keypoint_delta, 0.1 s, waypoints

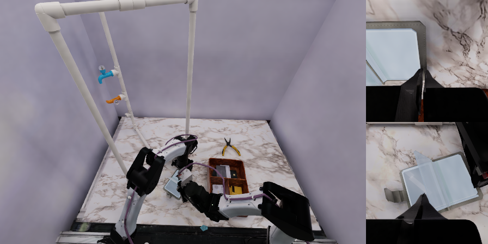R -13 771 313, -59 43 69, 77 3 64, 0. L 32 820 406, -1 100 -1, 55 1 83, 0. Camera 834, 1 71 71, 100 -1 0

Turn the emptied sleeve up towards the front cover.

R501497501498495499497496499 L495526496480500490480497490
